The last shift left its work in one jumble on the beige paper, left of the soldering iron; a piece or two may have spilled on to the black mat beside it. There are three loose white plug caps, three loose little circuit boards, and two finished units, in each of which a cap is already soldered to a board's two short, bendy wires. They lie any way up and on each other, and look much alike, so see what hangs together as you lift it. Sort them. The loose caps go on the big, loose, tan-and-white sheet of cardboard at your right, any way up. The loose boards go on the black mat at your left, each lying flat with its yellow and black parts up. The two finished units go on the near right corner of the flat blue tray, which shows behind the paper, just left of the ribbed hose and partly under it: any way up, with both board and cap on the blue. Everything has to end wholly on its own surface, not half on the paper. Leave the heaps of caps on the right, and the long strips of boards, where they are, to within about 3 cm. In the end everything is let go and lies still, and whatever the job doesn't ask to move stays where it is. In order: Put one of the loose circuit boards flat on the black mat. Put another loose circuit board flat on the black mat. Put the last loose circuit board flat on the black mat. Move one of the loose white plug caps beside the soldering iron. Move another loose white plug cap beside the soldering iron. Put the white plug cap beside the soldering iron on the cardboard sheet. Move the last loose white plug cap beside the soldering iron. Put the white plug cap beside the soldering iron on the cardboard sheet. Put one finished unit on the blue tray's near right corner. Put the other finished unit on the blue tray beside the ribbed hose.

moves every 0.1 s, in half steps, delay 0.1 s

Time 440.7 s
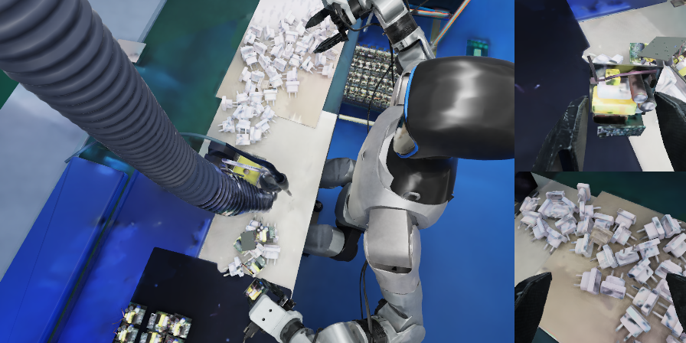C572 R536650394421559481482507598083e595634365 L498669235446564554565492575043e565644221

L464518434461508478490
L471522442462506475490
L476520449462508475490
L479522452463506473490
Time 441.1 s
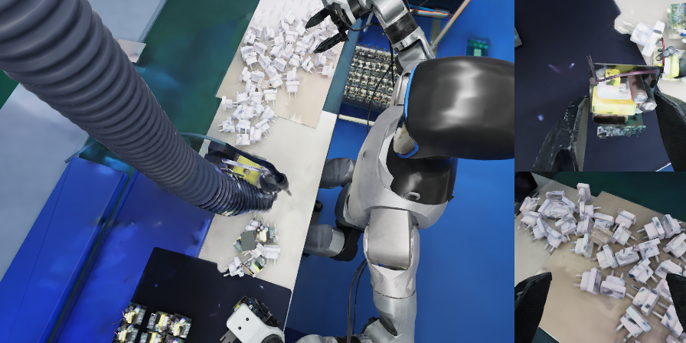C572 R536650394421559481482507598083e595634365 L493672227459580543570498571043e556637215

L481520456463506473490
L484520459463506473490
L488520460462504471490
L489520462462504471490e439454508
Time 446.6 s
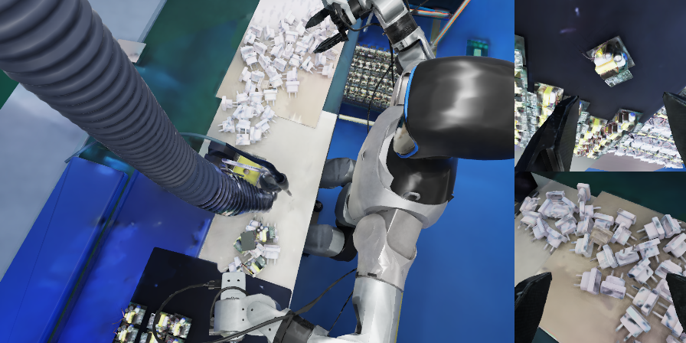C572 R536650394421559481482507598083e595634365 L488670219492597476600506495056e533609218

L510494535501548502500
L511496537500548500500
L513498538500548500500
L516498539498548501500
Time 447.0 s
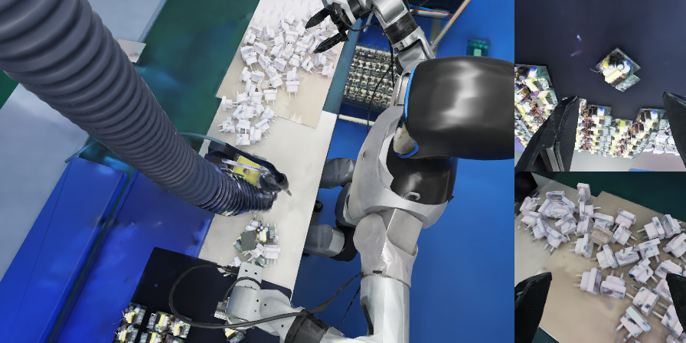C572 R536650394421559481482507598083e595634365 L490668225484597479594508467056e536603219

L515496537496548501500
L516500541498550501500
L516502541498548501500
L519504542496548501506
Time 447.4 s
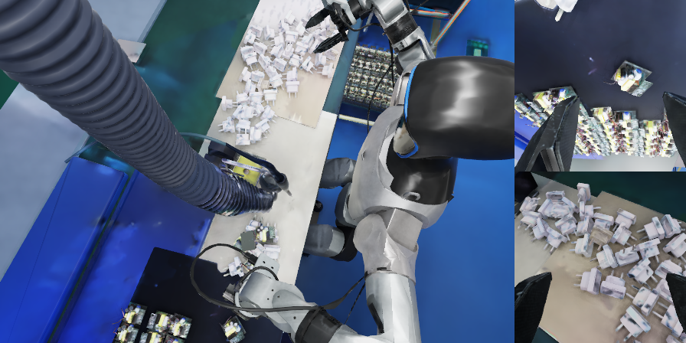C572 R536650394421559481482507598083e595634365 L492666231476596483580509441056e538598220

L518504545496548501506
L518504547496548501506
L518506547496548501500
L519506548496548501500
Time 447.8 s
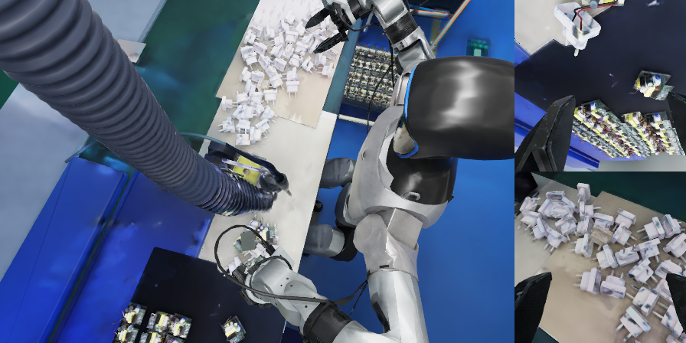C572 R536650394421559481482507598083e595634365 L494666239470595488560509420064e539596221

L520506550496548501500
L521506554497548503505
L521506554497548503505
L520508557496548501506
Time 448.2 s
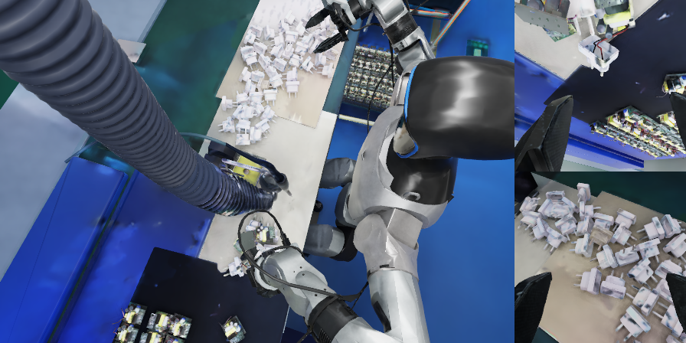C572 R536650394421559481482507598083e595634365 L496666247464593494535508407068e539596220

L522508556498550501500
L520506552496546501505
L519504542496540501500e489528491
L517506536498532501500
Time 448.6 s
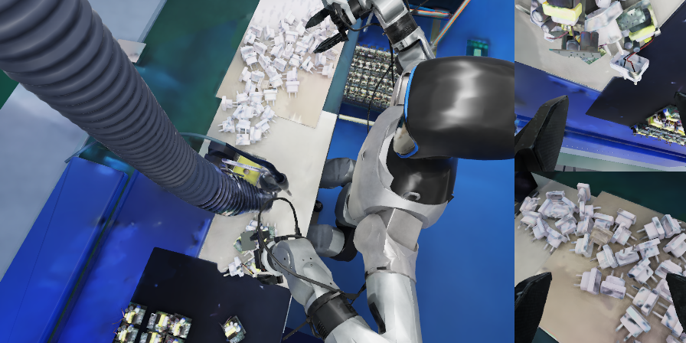C572 R536650394421559481482507598083e595634365 L498666255462592502511507401073e538599220

L517510519497518497500
L519516512498514494500
L514510516499514496500
L513508519499516496500
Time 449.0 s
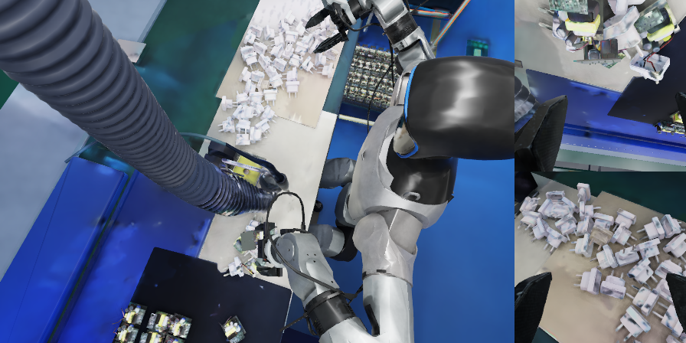C572 R536650394421559481482507598083e595634365 L499666259461592506498505400074e536602219

L514506521499516498500
L511504519499516498500
L511504519500516500500
L510504516501512497500
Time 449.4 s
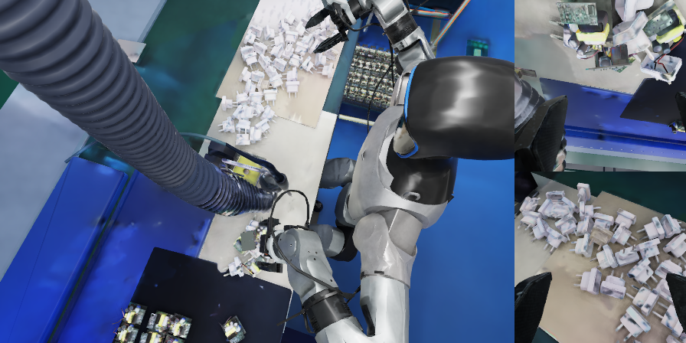C572 R536650394421559481482507598083e595634365 L501667262462592509489505401074e535604218

L507504508501506497500
L506504506
L504504505
L504504505
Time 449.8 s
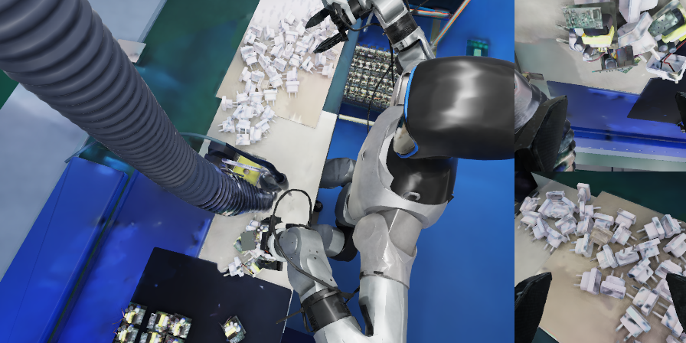C572 R536650394421559481482507598083e595634365 L501667263462592510485504401074e535605218

L506504506
L506504504
L503504501
hold
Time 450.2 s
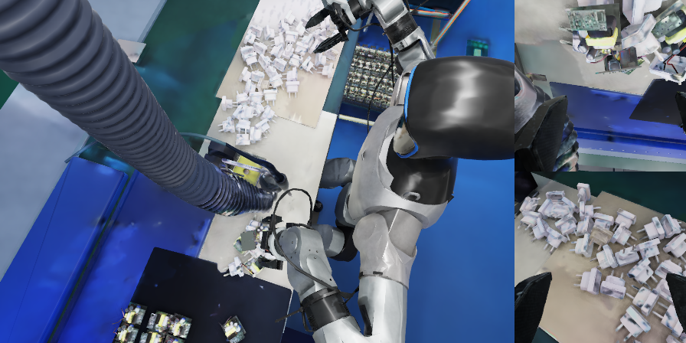C572 R536650394421559481482507598083e595634365 L502667264463592511484505401074e534605218

hold
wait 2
L496514499500498513500
L489528499503496527500
L480538505504498535500
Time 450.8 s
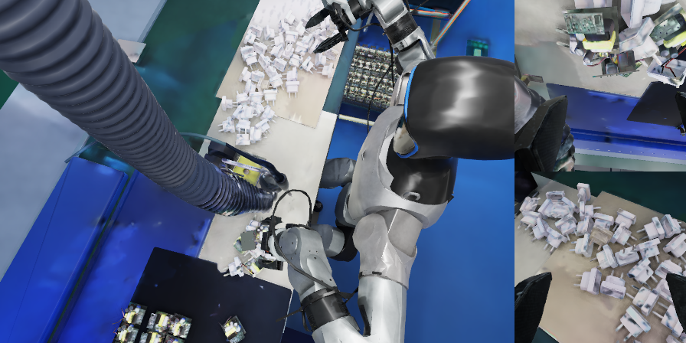C572 R536650394421559481482507598083e595634365 L502669263461591510486505401074e534607218

L471540508504498537500
L463540511505500526500
L459540504500500517500
L466532501498502507500
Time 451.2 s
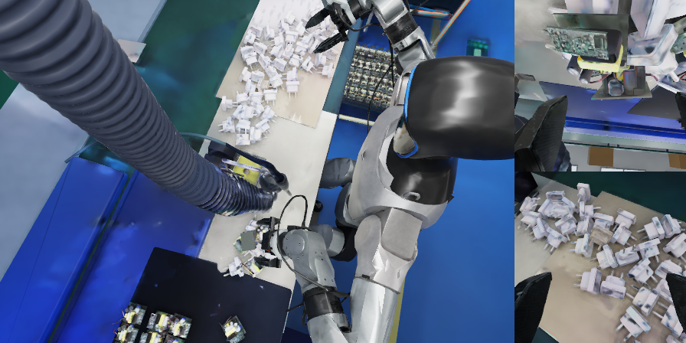C572 R536650394421559481482507598083e595634365 L497677264447584511488506401074e532618217

L475528502
L485514501
L492504503
L497496503499502503460
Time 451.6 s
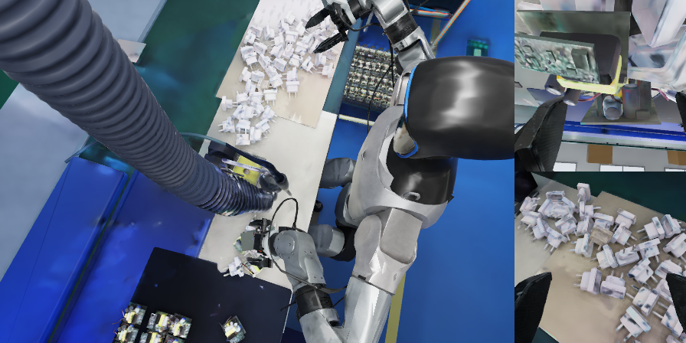C572 R536650394421559481482507598083e595634365 L494682264446583510488504401074e531623218

L499496504501502502460
L499496503501502502460
L501498502501504502460
L501498502499502503460
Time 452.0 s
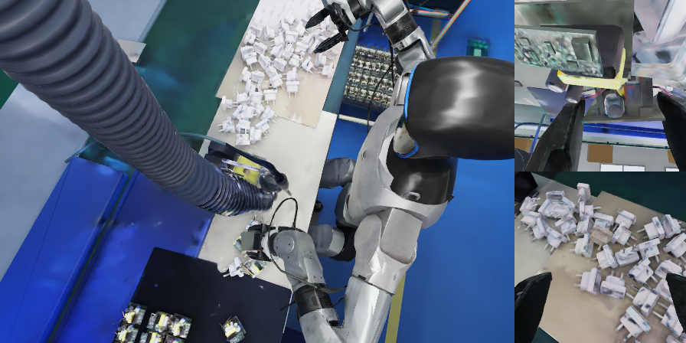C572 R536650394421559481482507598083e595634365 L493682264445583511488505401048e531623218

L501498502498502501460
L501476502
L501456502
L501430504
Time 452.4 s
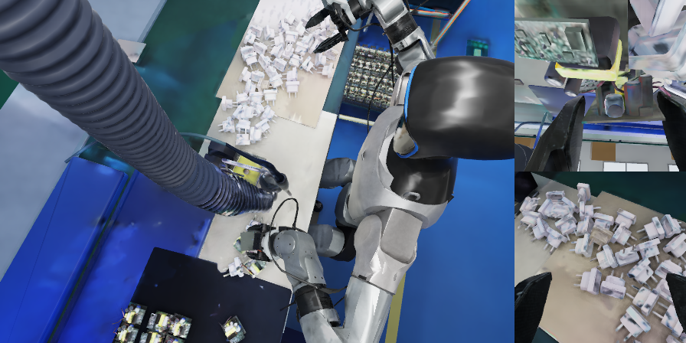C572 R536650394421559481482507598083e595634365 L493680264444582510486503401048e531621218

L503416508
L504440505
L506476504
L504498505
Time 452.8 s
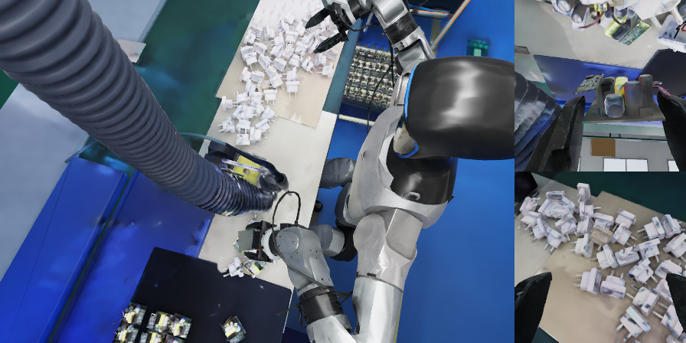C572 R536650394421559481482507598083e595634365 L493668264444582510486502401048e532611218

hold
hold
hold
hold
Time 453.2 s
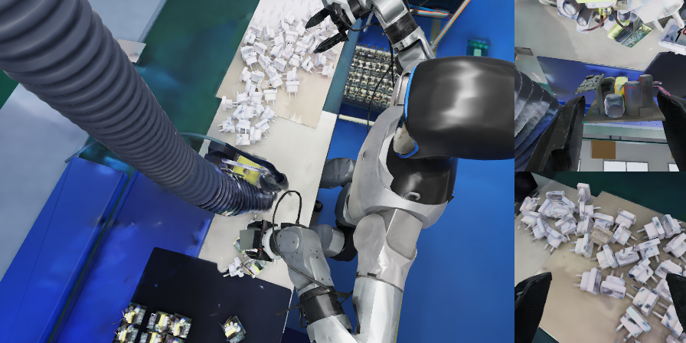C572 R536650394421559481482507598083e595634365 L493668264445583510486503401048e532610218

L486500490514488497490
L472500480528480495490
L462500469535472492490
L457500468537470491490
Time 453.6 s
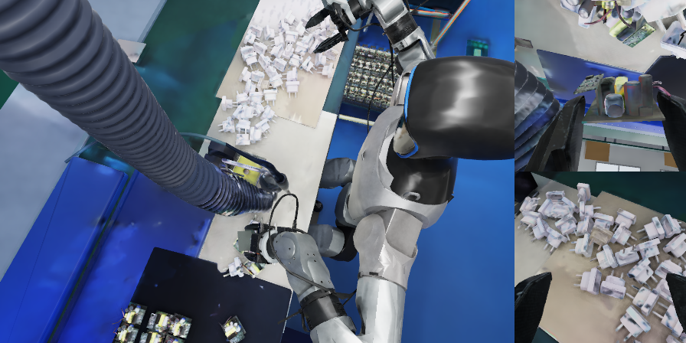C572 R536650394421559481482507598083e595634365 L490668262446583517494516401048e534607218

L460502469538468489490
L459502468538468489490
L460502465537468489490
L460502463537470489490
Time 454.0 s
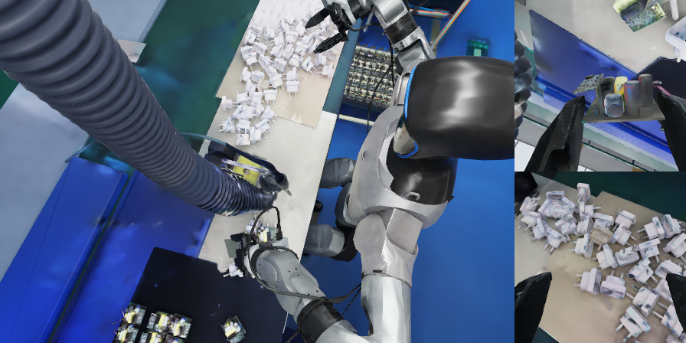C572 R536650394421559481482507598083e595634365 L485668259448582526511536407048e536603218

L460500463537470489490
L462500463537468489490
L464500468537468489490
L464498468537468489490
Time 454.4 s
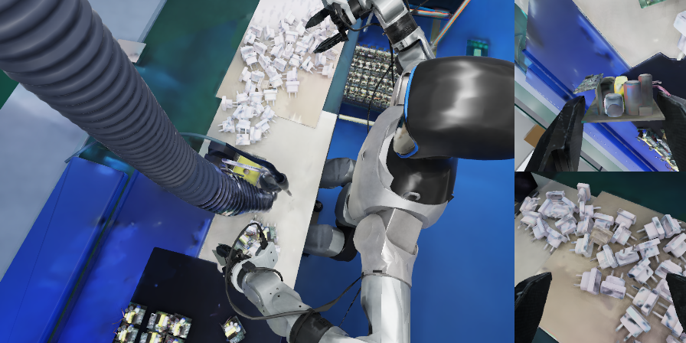C572 R536650394421559481482507598083e595634365 L478669253448578535531555423048e535604218

L464498470537470489490
L464496470537470491490
L465494472537470491490
L464492470537468491490
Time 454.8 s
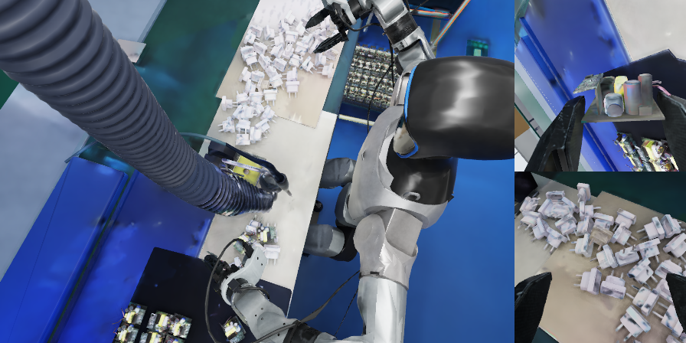C572 R536650394421559481482507598083e595634365 L473669249447573543547567443048e534608218

L465492472537468491490
L466492474537468491490
L467492471538468493490
L469494471537468491490
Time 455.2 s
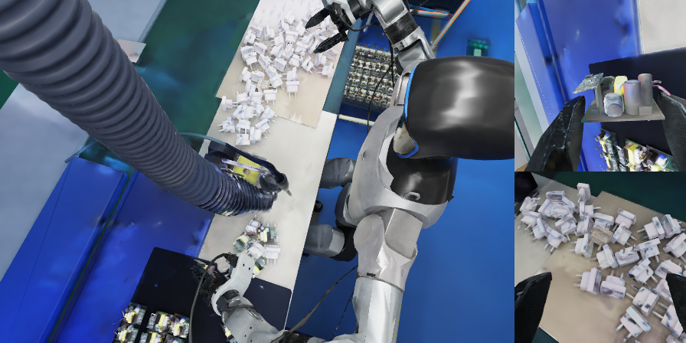C572 R536650394421559481482507598083e595634365 L468669246444568548558573465048e533612218

L471494472537468491490
L472494474537468491490
L473494476537468491490
L472494474538468493490
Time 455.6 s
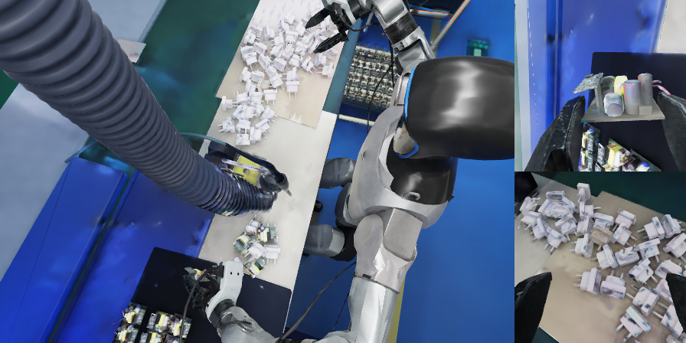C572 R536650394421559481482507598083e595634365 L464670243439560552568573495048e531618218

L474496475538468493490
L478498478538468493490
L478498480538468493490
L479498482538468493490
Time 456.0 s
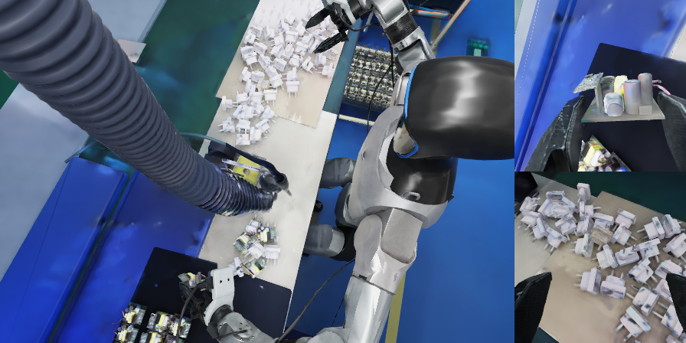C572 R536650394421559481482507598083e595634365 L462672241435554553571567520048e531623218

L479500482538468493490
L481502481536468494490
L483504481536466494490
L486506484536466494490
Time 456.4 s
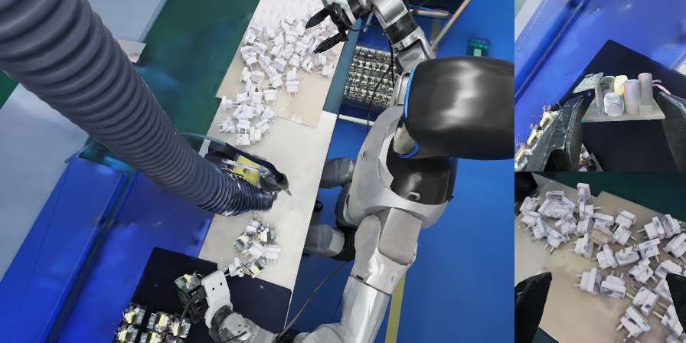C572 R536650394421559481482507598083e595634365 L460675240429546553570555546048e531628219

L485508486538466493490e511532502
L483510489538468493490e510536505
L476512491531474498490
L473514495523480498490
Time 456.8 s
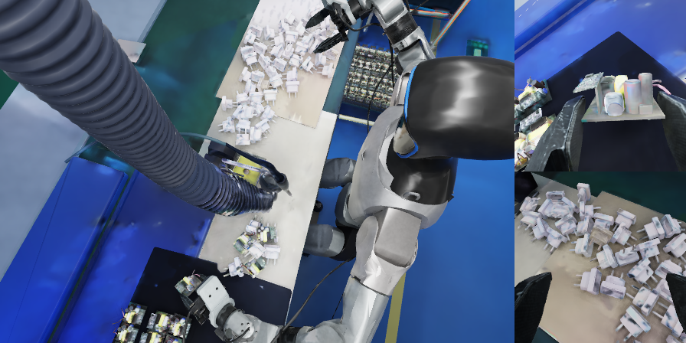C572 R536650394421559481482507598083e595634365 L459679240422540549562538568048e533633220

L478522491514484497490
L482514489510488499490
L489514491504492501490
L490512491
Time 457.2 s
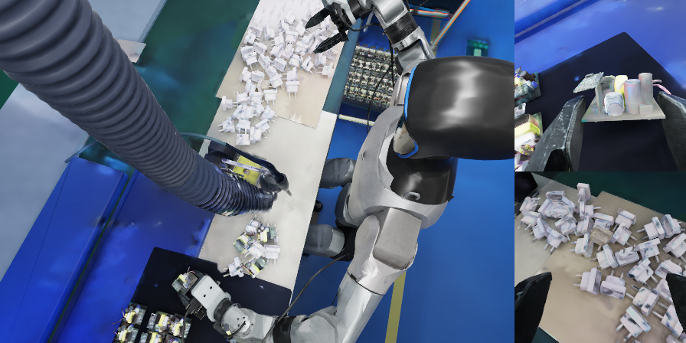C572 R536650394421559481482507598083e595634365 L456684241419537546557530577048e531640223

L491508493
L492508494
L494510496
L497510497
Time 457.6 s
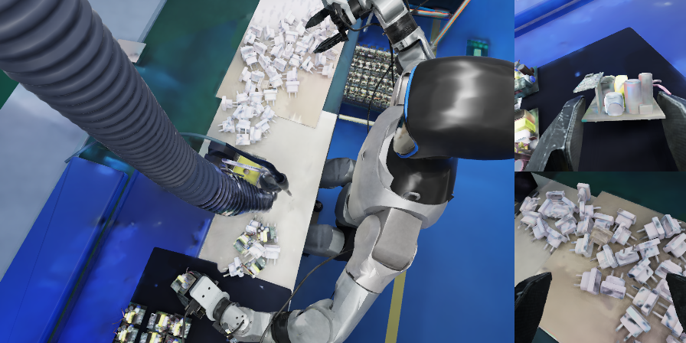C572 R536650394421559481482507598083e595634365 L454686240418536545556529578048e530642226

L496504495
L498500494
L497498497
hold
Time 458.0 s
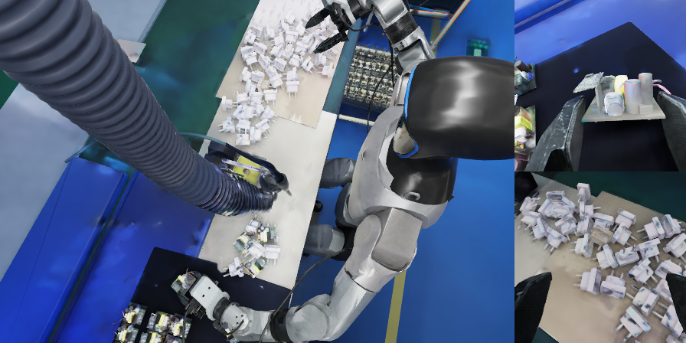C572 R536650394421559481482507598083e595634365 L454687240418536545556530578048e529644227

L497496499
L499496498
L499496498
L499498496
